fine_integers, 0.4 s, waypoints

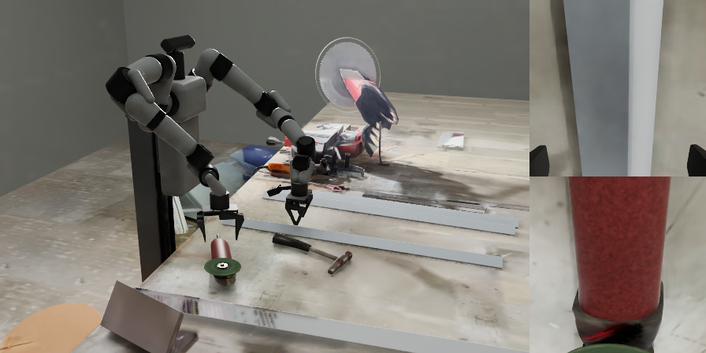R 296 -354 110, 6 -12 -99, 89 46 -1, 89. L 449 -42 60, 0 1 -100, 2 100 1, 66. Camera 891 -1666 824, -31 89 -34, 94 33 0
29582,-35429,10985,15670,25895,-1166,8883,44872,-4172,6014,287,31391,141,6597

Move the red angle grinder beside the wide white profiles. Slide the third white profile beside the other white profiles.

30008,-35775,6210,15719,25863,-1176,8945,44954,-4378,2220,160,31376,7,6718
